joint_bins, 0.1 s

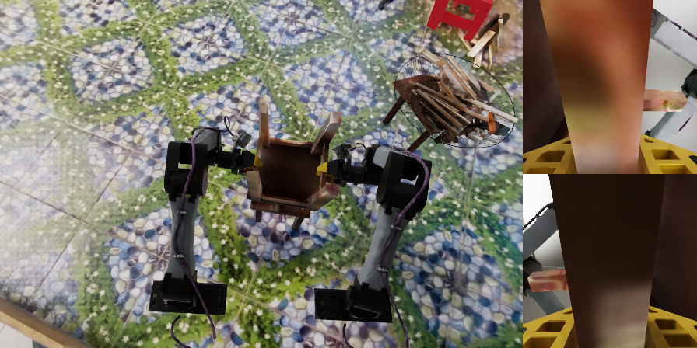R joints -12 147 93 -76 -82 -45, 399 -150 453, 12 99 -11, 8 -12 -99, 30. L joints -2 153 106 -80 84 42, 407 52 454, -9 -99 -8, -9 -7 99, 29. Camera -9 40 1336, 40 0 -92, 4 -100 2

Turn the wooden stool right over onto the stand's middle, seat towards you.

128 128 129 128 129 143 67 128 128 128 128 128 113 63
